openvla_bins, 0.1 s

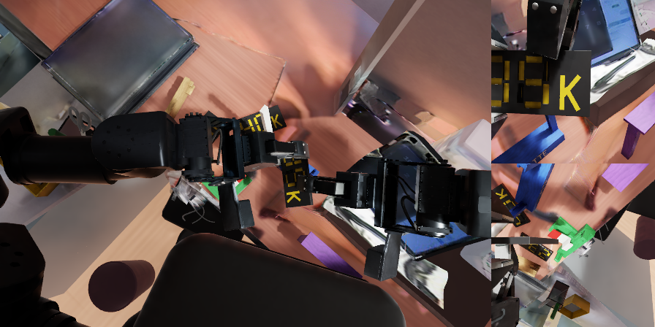R 119 36 635, -64 -6 77, -76 -6 -64, 38. L 87 -16 666, 76 3 65, -64 20 74, 62. Camera 853, 0 -20 -98

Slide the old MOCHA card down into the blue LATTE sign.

127 128 129 129 129 128 0 128 128 128 128 128 128 51
